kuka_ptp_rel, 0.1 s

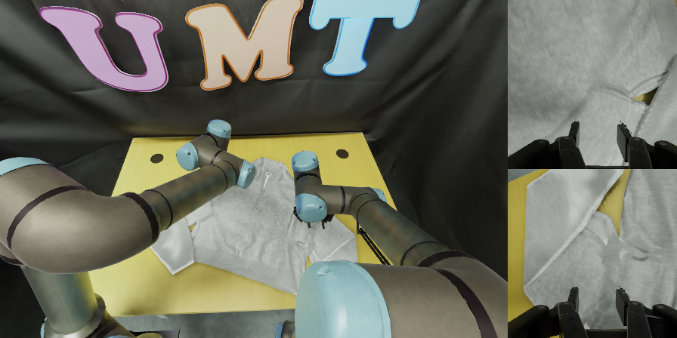R joints 84 -87 127 -121 -107 7, 380 -267 86, -19 -26 -95, 17 94 -30, 44. L joints 57 -67 99 -105 -84 -83, 520 139 86, -20 25 -95, -74 60 31, 44. Camera 15 -21 901, 61 -3 -79, -4 -100 1

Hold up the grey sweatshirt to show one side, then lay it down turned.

R: PTP_REL {A1 -0.32, A2 0.28, A3 -0.41, A4 -0.20, A5 0.34, A6 -1.59}
R: GRIP(43.5)
L: PTP_REL {A1 0.38, A2 0.46, A3 -0.72, A4 -0.22, A5 -0.21, A6 -0.67}
